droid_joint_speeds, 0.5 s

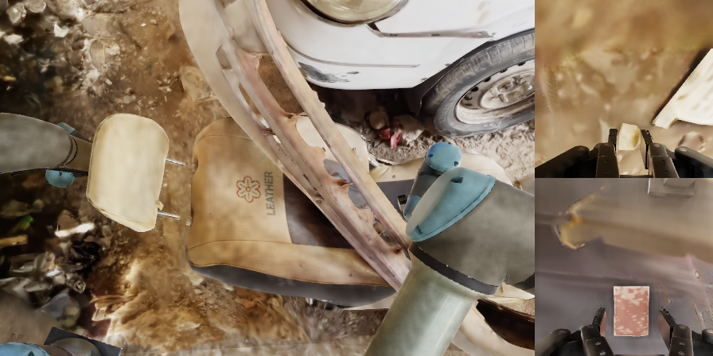R joints 78 -34 95 -154 -99 -37, 662 -376 192, 2 -14 -99, -42 90 -14, 57. L joints 112 -12 79 -145 -118 116, 563 564 22, 0 -50 -86, 100 0 0, 26. Camera 140 -53 1259, 42 12 -90, 27 -96 0

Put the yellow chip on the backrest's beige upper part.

[0.01, -0.10, 0.02, 0.09, 0.00, 0.01, 0.17, -0.01, -0.01, 0.01, -0.01, 0.01, -0.01, 1.00]
